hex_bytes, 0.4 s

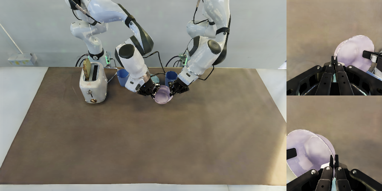R 61 735 518, 37 93 3, -93 37 -7, 4. L 166 731 526, -37 93 -3, -93 -37 -7, 3. Camera 891, 1 82 58, 100 -1 0

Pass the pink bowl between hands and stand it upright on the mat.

7FF80E7F8800802805FFF7F48177698017FA80C734
